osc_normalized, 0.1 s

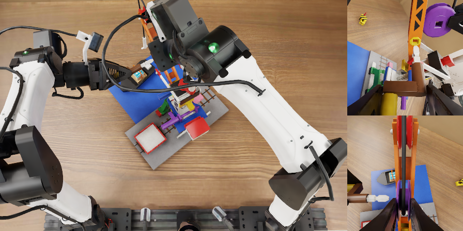R 393 49 303, 56 33 -76, 50 -86 -1, 15. L 361 151 231, 20 -94 -29, -54 -35 76, 45. Camera 29 21 890, 31 1 -95, -1 -100 -1

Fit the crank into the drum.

[-0.001, -0.001, -0.017, 0.014, -0.009, -0.001, 1.00, 0.000, 0.000, 0.000, 0.000, 0.000, 0.000, 1.00]
